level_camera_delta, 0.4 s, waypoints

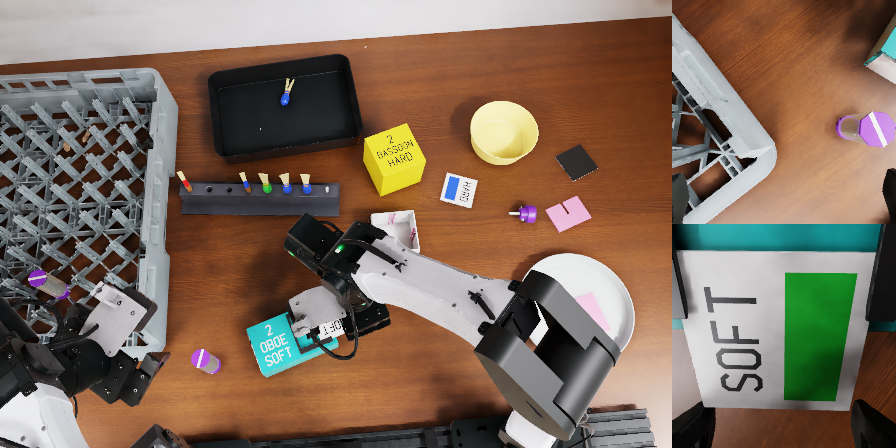R 18 866 194, 1 100 -2, -40 2 92, 64. L -283 761 126, 25 87 42, 84 2 -54, 92. Camera 915, -1 93 36, 100 1 0

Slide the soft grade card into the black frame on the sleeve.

R507497501501501501499 L500500500500500500499
